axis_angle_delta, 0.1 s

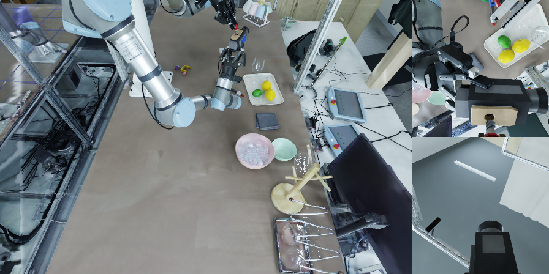R 538 -191 437, 26 65 71, -85 50 -15, 51. L 510 -191 526, 59 -14 -79, 46 87 19, 20. Camera 439 -1150 1009, -3 58 -82, 100 6 0

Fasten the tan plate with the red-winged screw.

right position: 0.0 0.0 0.0; gripper: 1.1
left position: 0.0 0.0 -0.7; gripper: 0.0
